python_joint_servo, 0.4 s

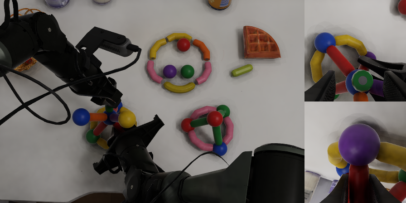R joints 76 123 -58 -94 38 -61, 222 81 49, 68 30 -67, -58 77 -25, 17. L joints -23 99 -61 -29 55 28, 265 106 132, -9 -39 -92, -54 -75 38, 45. Camera -2 4 805, 36 1 -93, 2 -100 -1
right.servo_j([1.333, 2.155, -1.018, -1.642, 0.671, -1.070])
right.gripper.move(0.017)
left.servo_j([-0.399, 1.732, -1.058, -0.511, 0.953, 0.490])
left.gripper.move(0.045)

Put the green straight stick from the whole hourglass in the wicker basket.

right.servo_j([1.338, 2.155, -1.018, -1.640, 0.669, -1.074])
right.gripper.move(0.005)
left.servo_j([-0.405, 1.749, -1.069, -0.515, 0.953, 0.494])
left.gripper.move(0.046)
